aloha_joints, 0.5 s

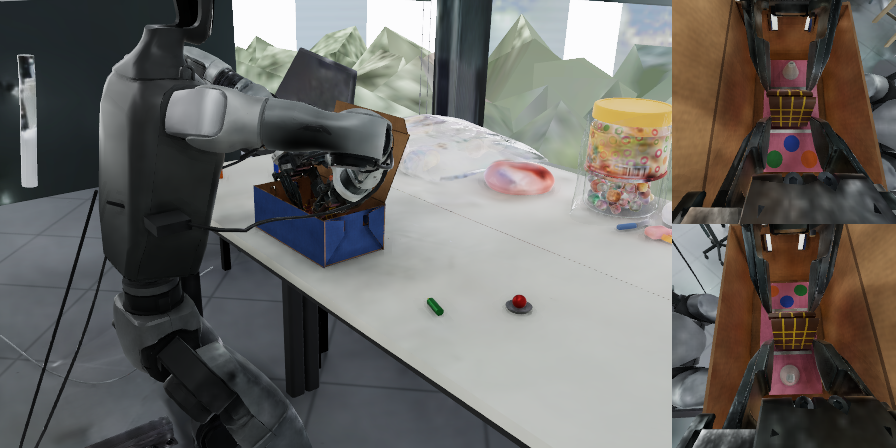R joints -80 -61 86 -8 57 16 36, 259 -24 56, -1 70 -71, 100 0 -1, 41. L joints -86 63 -95 -11 -61 15 -29, 256 22 58, 1 -67 -74, -100 -2 0, 41. Camera -351 -951 479, 52 77 -37, 83 -56 -1
[-1.505, 1.095, -1.650, -0.190, -1.071, 0.264, -0.508, 0.48, -1.394, -1.066, 1.502, -0.136, 0.987, 0.278, 0.626, 0.48]

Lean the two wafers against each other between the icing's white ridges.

[-1.561, 1.072, -1.661, -0.229, -1.094, 0.385, -0.479, 0.35, -1.452, -1.052, 1.517, -0.186, 0.999, 0.401, 0.601, 0.35]
